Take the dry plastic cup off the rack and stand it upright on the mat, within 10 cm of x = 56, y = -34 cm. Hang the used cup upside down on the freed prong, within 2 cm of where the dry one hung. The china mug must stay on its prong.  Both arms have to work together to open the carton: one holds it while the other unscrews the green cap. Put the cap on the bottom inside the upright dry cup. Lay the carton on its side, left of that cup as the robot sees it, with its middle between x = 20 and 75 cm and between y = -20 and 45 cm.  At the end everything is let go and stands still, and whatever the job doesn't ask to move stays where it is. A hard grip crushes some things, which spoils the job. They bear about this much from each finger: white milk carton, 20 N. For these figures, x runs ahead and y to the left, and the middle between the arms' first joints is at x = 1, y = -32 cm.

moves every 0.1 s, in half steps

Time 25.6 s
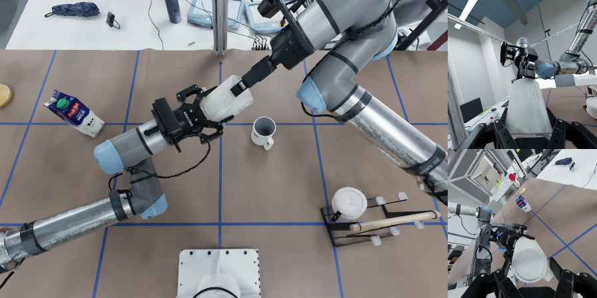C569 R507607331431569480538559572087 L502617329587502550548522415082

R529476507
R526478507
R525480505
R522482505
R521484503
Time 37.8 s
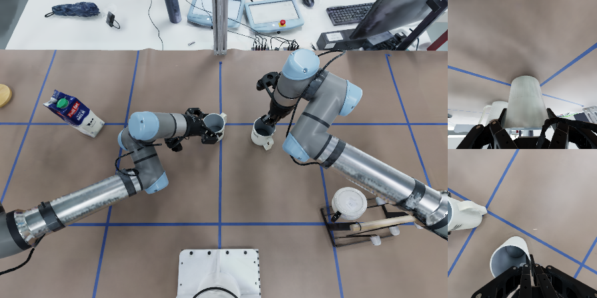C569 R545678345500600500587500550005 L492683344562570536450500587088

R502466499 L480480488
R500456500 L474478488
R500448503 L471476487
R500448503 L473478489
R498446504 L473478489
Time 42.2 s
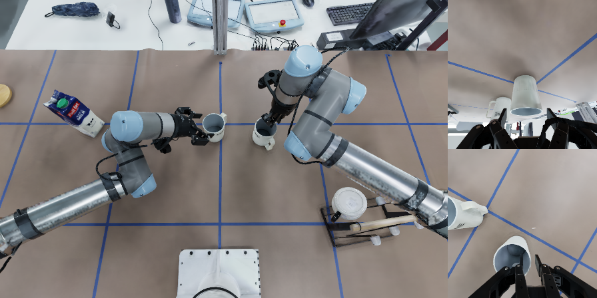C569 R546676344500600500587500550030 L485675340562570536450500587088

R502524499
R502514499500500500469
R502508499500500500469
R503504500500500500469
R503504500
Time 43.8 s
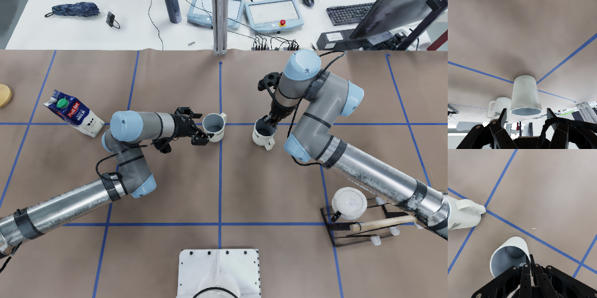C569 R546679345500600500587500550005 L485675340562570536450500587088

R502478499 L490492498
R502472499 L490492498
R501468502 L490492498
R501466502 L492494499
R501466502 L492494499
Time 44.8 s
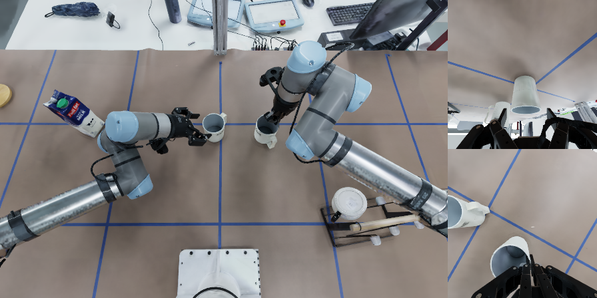C569 R547672344501600500587500550005 L483673339562570535450500587088

R498476504 L497498503
R497478503
R497478503
R497480503
R497480503
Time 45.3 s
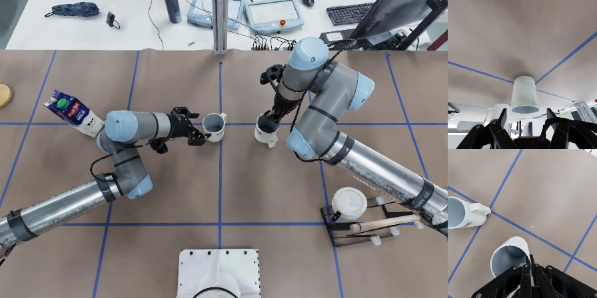C569 R547670344501600500587500550005 L483673339562570536450500587088

R498482504
R498482504
R498484504
R497484503
R497484503
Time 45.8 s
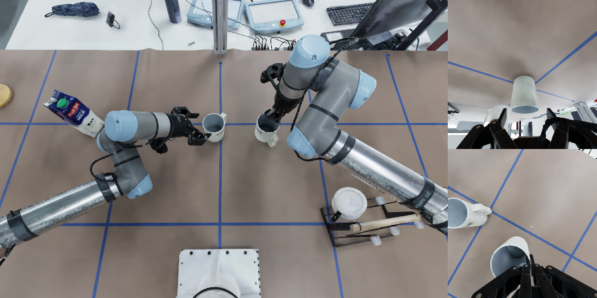C569 R547668344501600500587500550005 L483673339562570536450500587088

R497484503
R497484503
R498484504
R498484504
R498484504
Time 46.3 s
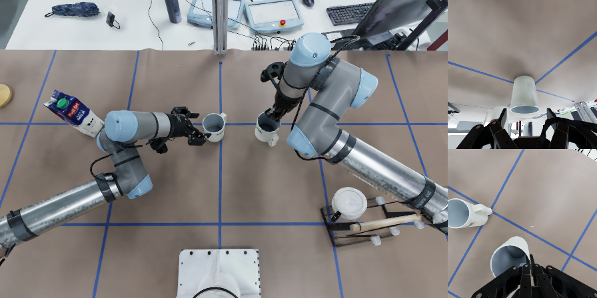C569 R547667344501600500587500550005 L483673339562570536450500587088

R497486503
R497488503
R497490503
R497490503
R498492504
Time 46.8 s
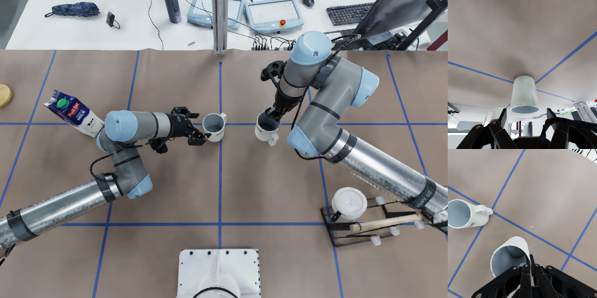C569 R547666344500600500587500550005 L483673339562570536450500587088

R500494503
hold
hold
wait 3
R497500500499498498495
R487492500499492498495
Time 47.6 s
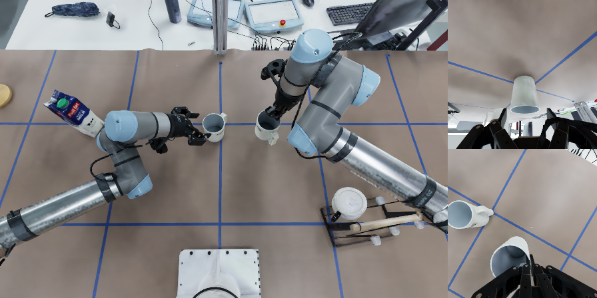C569 R547665344500600500587500550005 L483673339562570536450500587088

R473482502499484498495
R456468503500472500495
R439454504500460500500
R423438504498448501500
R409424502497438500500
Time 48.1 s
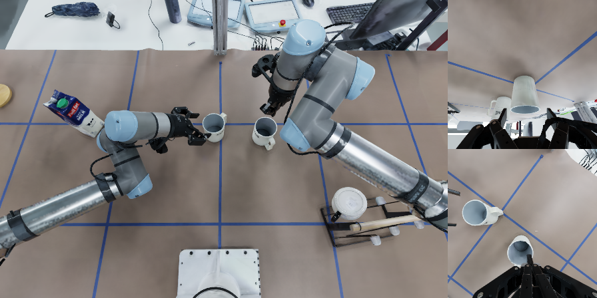C569 R540659345500600500578500563000 L483673339562570536450500587088

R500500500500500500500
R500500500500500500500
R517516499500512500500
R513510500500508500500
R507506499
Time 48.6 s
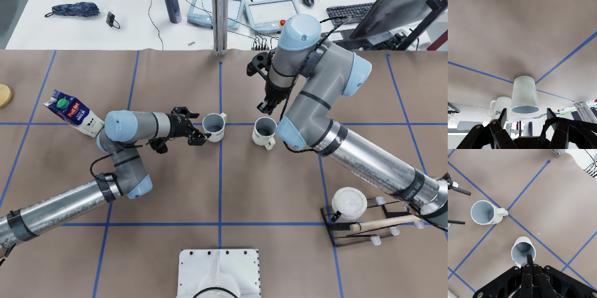C569 R538657345500600500575500566000 L483673339562570536450500587088

R504504499
R503502500
hold
hold
hold
R508510501500500500530
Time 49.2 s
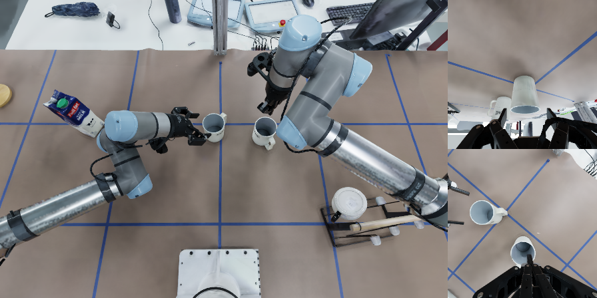C569 R538658345500600500576500565000 L483673339562570536450500587088

R514520501500500500530
R520530502500500500530
R523538502500500500530
R523538502500500500523
R524540501500500500507
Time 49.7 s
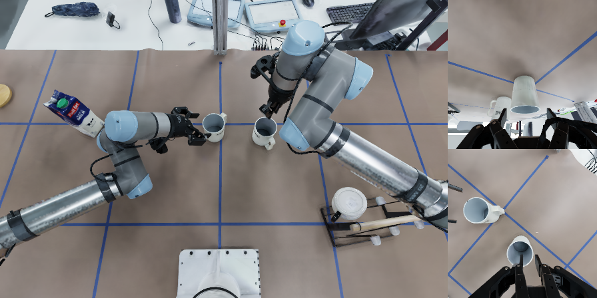C569 R541661346500600500576500565030 L483673339562570536450500587088

R524542501
R523544499
R524544501
R523542499
R517544499
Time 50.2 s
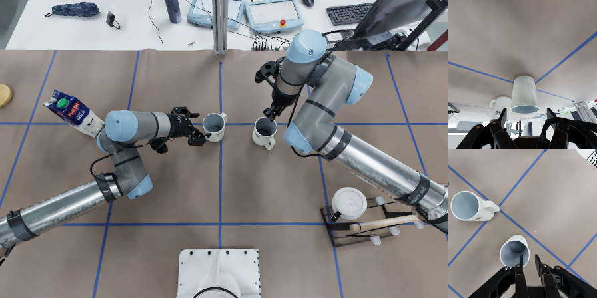C569 R544667346500600500576500565030 L483673339562570536450500587088

R510546497
R506548498
R500550497
R499550498
R497552497
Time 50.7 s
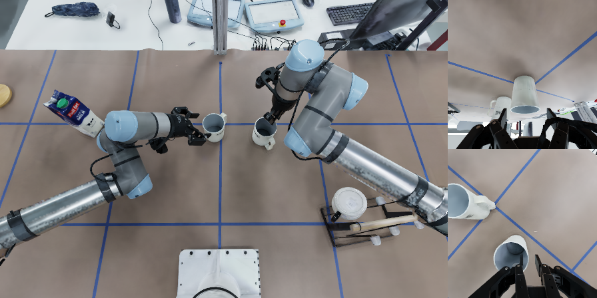C569 R546674346500600500576500565030 L483673339562570536450500587088

R497552497
R497546497
R497534497
R497524497
R499514496500498500470
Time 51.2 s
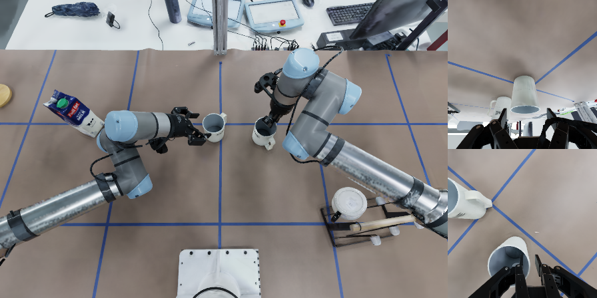C569 R546680346500600500576500565030 L483673339562570536450500587088

R499508496500498500470
R500506497500498500470
R499504498
R499504498500500500477
R499502498500500500493
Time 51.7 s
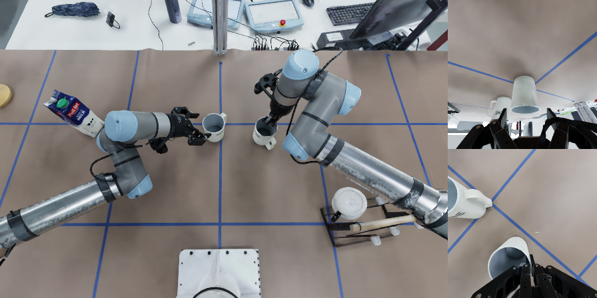C569 R546680346500600500575500566005 L483673339562570536450500587088

R499502498500500500495
R499502498499500498494
R499502498499500498495
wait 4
R500490497
R500480497
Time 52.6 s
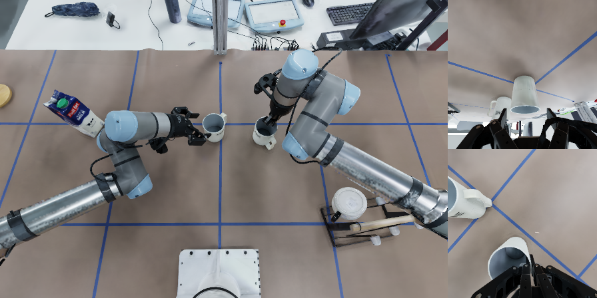C569 R546680346500600500575500566005 L483673339562570536450500587088

R500468497
R499458498
R498450501
R500450503
R498448504
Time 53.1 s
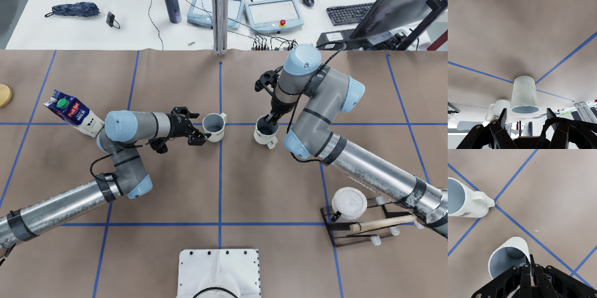C569 R546676346501600499575500566005 L483673339562570536450500587088

R498446504
R498446504
R498448504
R497460503
R497470503
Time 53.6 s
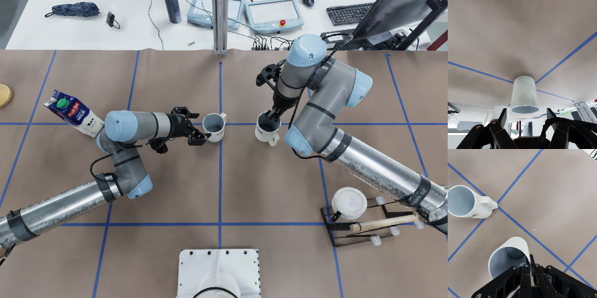C569 R546669346501600499575500566005 L483673339562570536450500587088

R497480503
R497486503
R498490504
R498492504
R498494504
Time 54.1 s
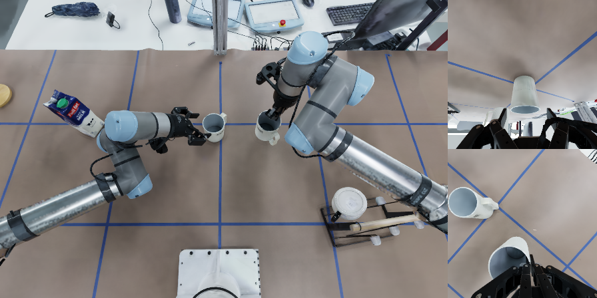C569 R546667346501600499575500566005 L483673339562570536450500587088

R498494504
R498498501
hold
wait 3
R497498500500498500495
R487492500500492500495
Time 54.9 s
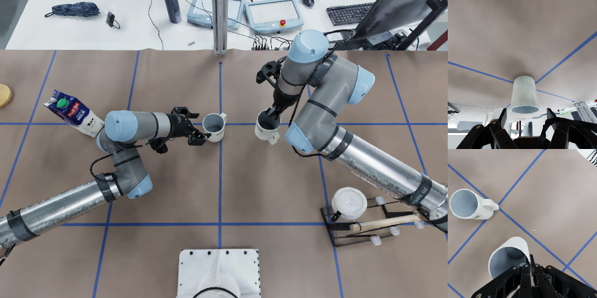C569 R546667346500600500575500566005 L483673339562570536450500587088

R473480502500484500495
R454466501500472500495
R437452502500460500495
R420436501500448500495
R405422498500438500495
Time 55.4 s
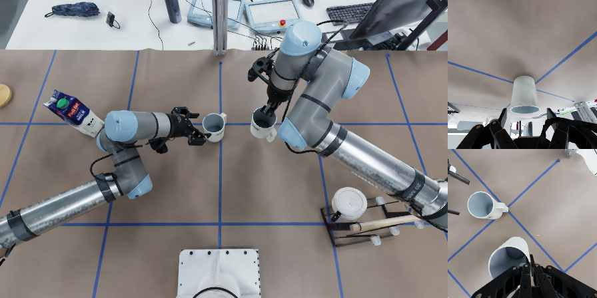C569 R539661347500600500564500577005 L483673339562570536450500587088

R394410497499430498495
R384398492499424498495
R379388488499418498495
R378380484499414498495
R377374479497412500495
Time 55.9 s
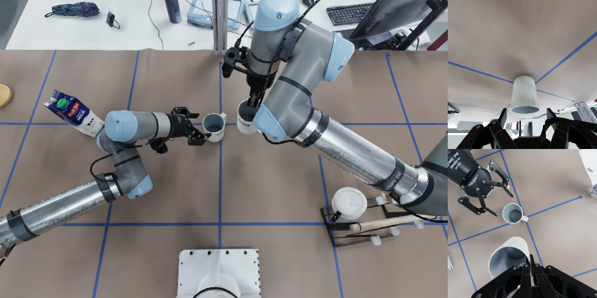C569 R521645346501600500529500596005 L483673339562570536450500587088

R380370474497410500495
R385368470497412500495
R391370465497414500495
R400376463498420501495
R411384461498426501495
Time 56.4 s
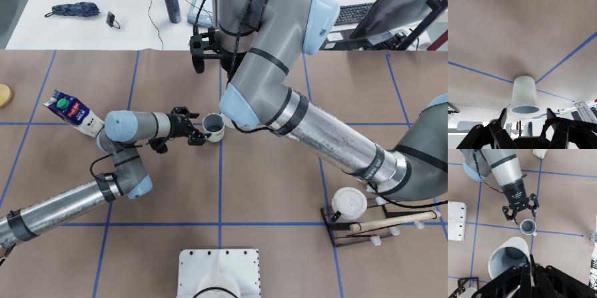C569 R505625342501600499484501599005 L483673339562570536450500587088

R424394464498434501495
R436408467498442501495
R449426472500452500495
R464446478500466500495
R474466485499478498495
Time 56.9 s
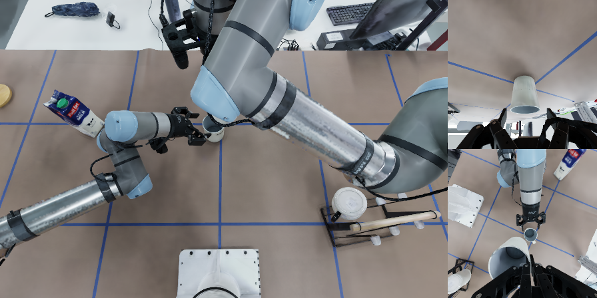C569 R496612338500600499457501590005 L483673339562570536450500587088

R487482490499488498495
R492492494499494498495
R496498495
R497500497
hold
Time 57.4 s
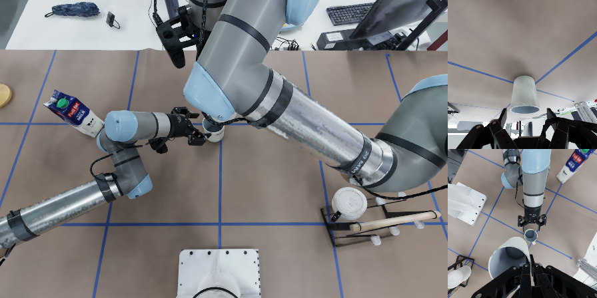C569 R494610337501600499454502589005 L483673339562570536450500587088

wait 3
L507486496503500495500
L523448487514504483500
L544392472528506464500
L556328449540506444500
L554270430550506425500
L540304439539504437500
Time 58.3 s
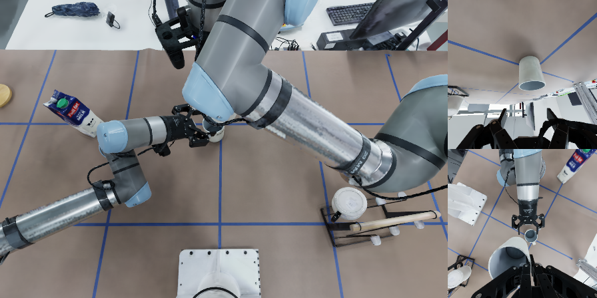C569 R494610337501600498454502589005 L489655334575550543452497588088

L521280428540502429500
L500276425536498427500
L482278424533496426500
L475314435526496437500
L476370455517498455500
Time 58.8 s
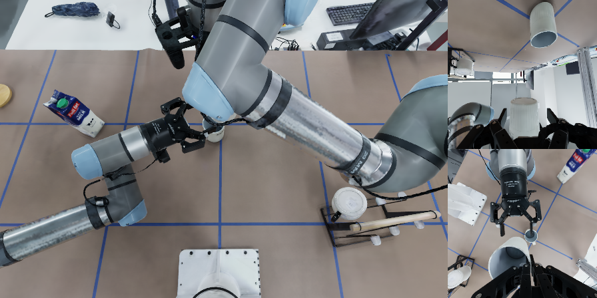C569 R494610337501600499454502589005 L490623324586511549451498587088

L482422471510498474500
L489458483506500485500
L494480492502500493500
L496490495
L499496498
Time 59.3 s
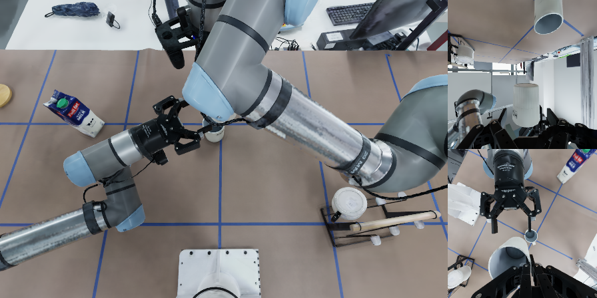C569 R494610337501600499454502589005 L489616321587502550450500587088

hold
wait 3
L511502507
L520504512
L529504520
L537504524502500499500
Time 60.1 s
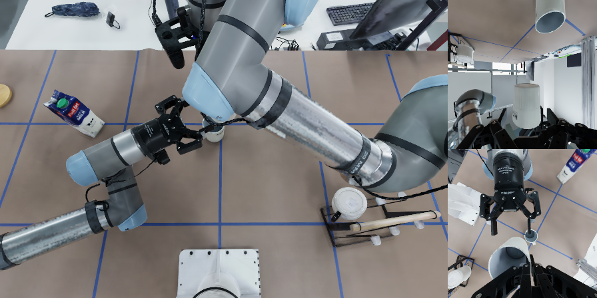C569 R494610337501600499454502589005 L490616322587502550450500587088

L538502528
L541502528
L543502530
L541502528500500497500
L541500528
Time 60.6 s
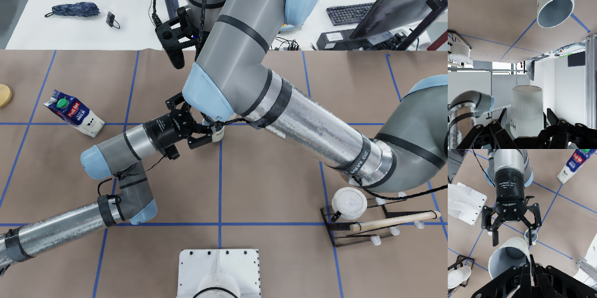C569 R494610337501600499454502589005 L496617326587501550450500587088

L541500528
L541498528
L544498528
L533498522
L524498517
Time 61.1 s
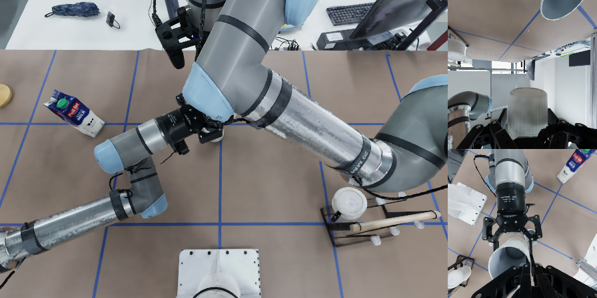C569 R494610337501600499454502589005 L502617329587500549451501587088

L513498510
L506498508501500502474
L504498505501500502474
L501498504501500502474
L501498504
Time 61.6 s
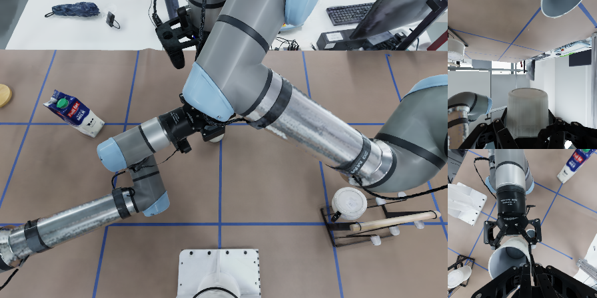C569 R494610337501600498454502589005 L503617330587501549451501587081

L501498502500500500481
L501498502502500499481
L500498500502500499481
hold
hold
hold
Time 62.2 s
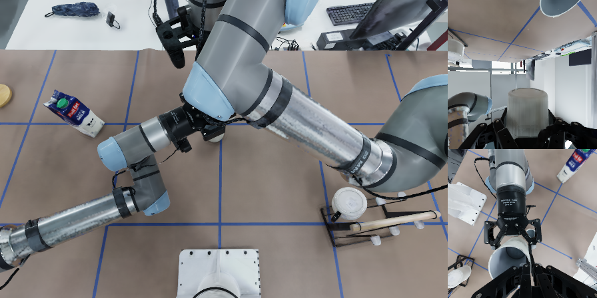C569 R494610337501600499454502589005 L503617331587500549451500587081

hold
R497500497500500500516
R497502497500500500516
R499502498500500500516
R499502498500500500516
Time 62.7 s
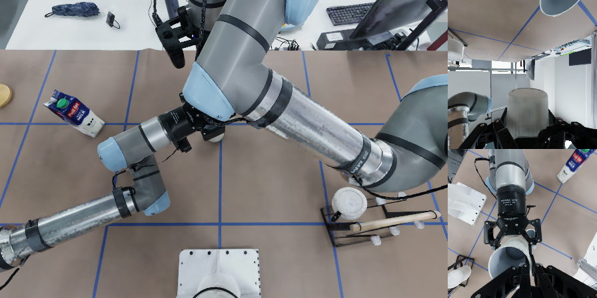C569 R494610337501600499454502589014 L503616331587500550450500587081

R499502498500500500514
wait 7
R500488500
R500476500
R500466500500500500540
R500454500500498500540
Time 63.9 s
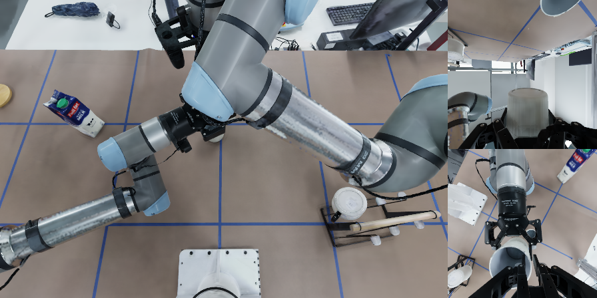C569 R494609336501600498454502589021 L504616330587500549451500587081

R500448500501500502540
R500450500501500502540
R502456493501500502540
R505462488500500500540
R507466484500500500527
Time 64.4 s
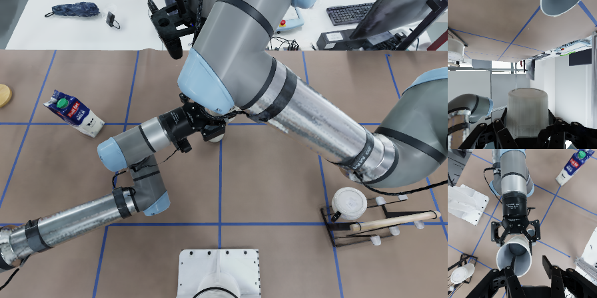C569 R495604336501600499454502589062 L503616330587500549451500587081

R510470481500500500526
R509474482500500500522
R509476482501500502512
R507480486
R507482486
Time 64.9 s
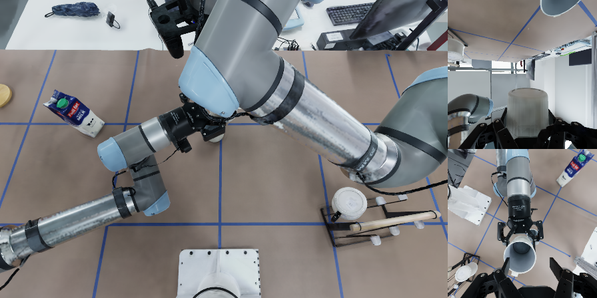C569 R496600333501600499453501588087 L503616330587500549451500587081

R508484488
R510486490
R508488491
R508488491
R506490492
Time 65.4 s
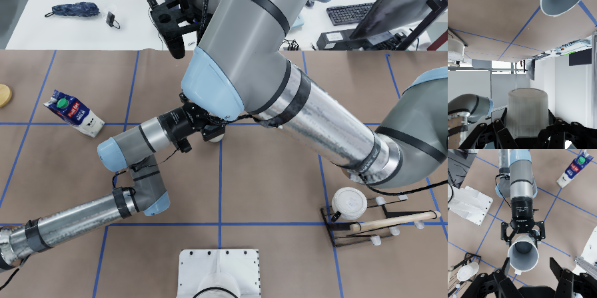C569 R497598331501600499453501588087 L503616330587500549451500587081

R508490494
R506492495
R506492495
R506492495
R505492496
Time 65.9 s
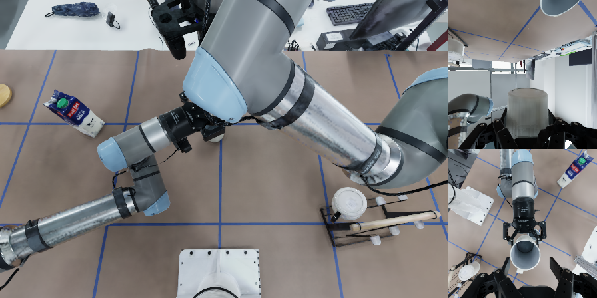C569 R497597330501600499453501588087 L503616330587500549451500587081

R505494496
R505494496
R505494496
R505494496
R505494496
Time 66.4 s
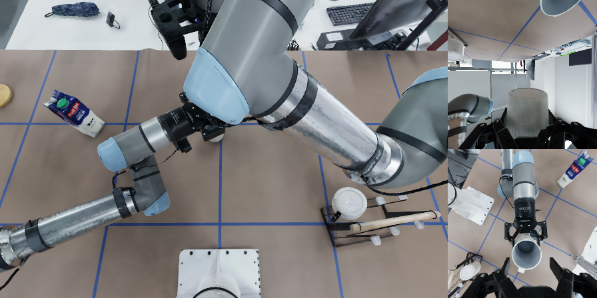C569 R498596329501600499453501589087 L503616330587500549451500587081

R505494496
R505494496
R505494496499522498500 L500500500539500522490
R504496499499546498500 L500500500578500545490
R503496500499566498500 L500500500613498565490
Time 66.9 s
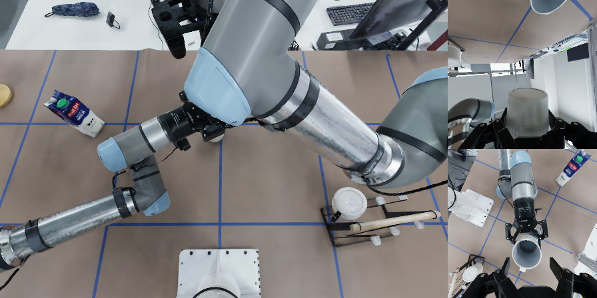C569 R498596328501600499460502592087 L503616330587500549451485586081

R501496502500580500500 L500500500637498579490
R501496502500566500500 L500500500651498586490
R501496502502546499500 L502500499657500591490
R501496502500526500500 L503500497660500594490
R501496502500514500500 L503500497664500596490
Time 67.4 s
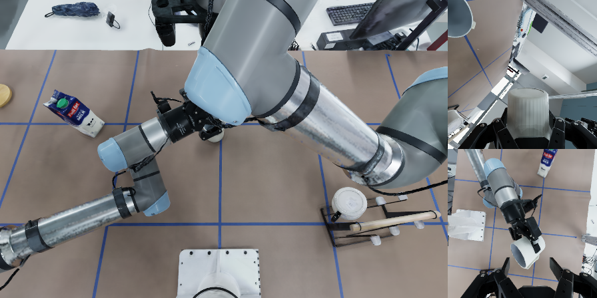C569 R498596328501600498489502599087 L503616331587500550473415546081

R501496502500506500500 L503500497668500597490
L502500496672500599490
R501496502 L502500496675500600490
L502500496678500603490
L502500496682500604490
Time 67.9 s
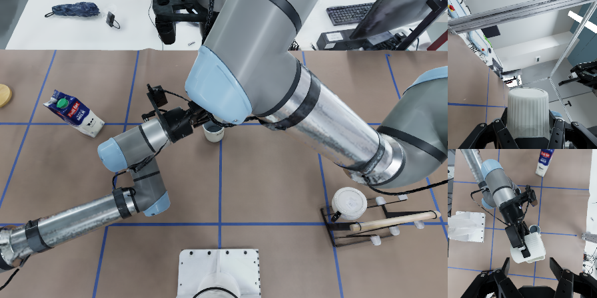C569 R499596328501600498491502600087 L503616331587500550512403480081

L502500496686500606490
L503500497688500609490
L503500497692500611490
L503500497657500591490
L503500497622500570490
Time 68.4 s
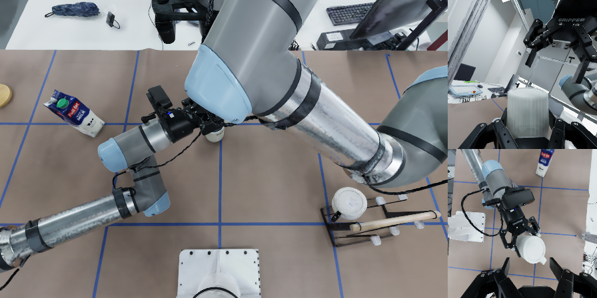C569 R499595328501600498491502600087 L503616331587500550545457422081

L503500497587502550490
L503500497554502531490
L503500497528502516490
L502500499514500507490
L500498500505500503490
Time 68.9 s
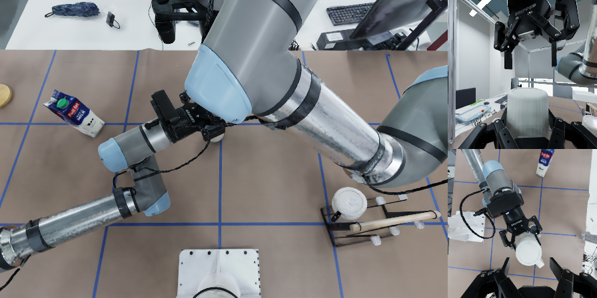C569 R499595328501600498491502600087 L503617331587500550550499413081

hold
hold
hold
hold
hold
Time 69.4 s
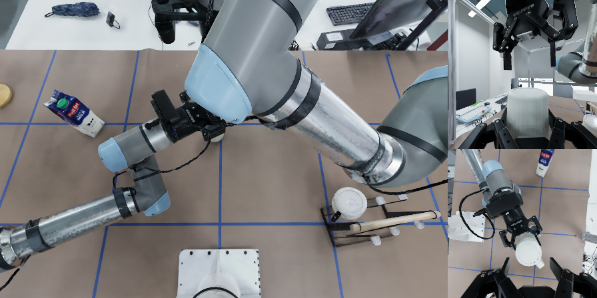C569 R498595328501600498491502600087 L504616331587500550550500413081

hold
hold
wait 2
R500514500
R501526502
R503536500501500502500
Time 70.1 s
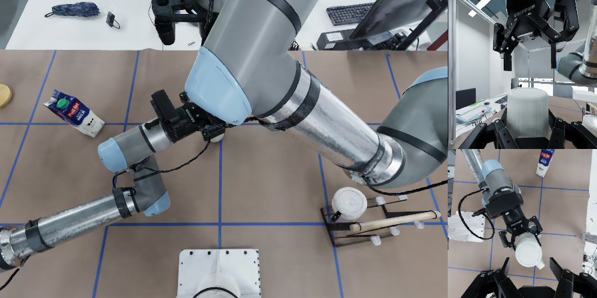C569 R498596328501600499491502600087 L503616331587500550550499413081

R504544502
R506548501
R506550501
R506544501
R503544500
